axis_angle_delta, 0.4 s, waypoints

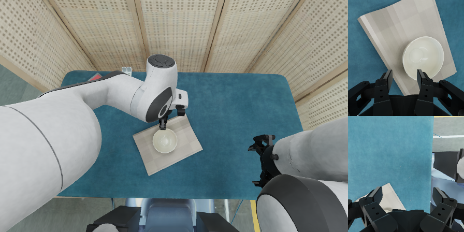R 325 -249 306, -2 0 -100, -100 -1 2, 85. L 497 46 147, -16 3 -99, -99 -7 16, 43. Camera 285 -9 759, 37 2 -93, 7 -100 1

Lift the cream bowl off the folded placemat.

left position: 0.5 -1.0 -2.0; rotation: 0.98 -0.03 0.21 0.9; gripper: 4.3
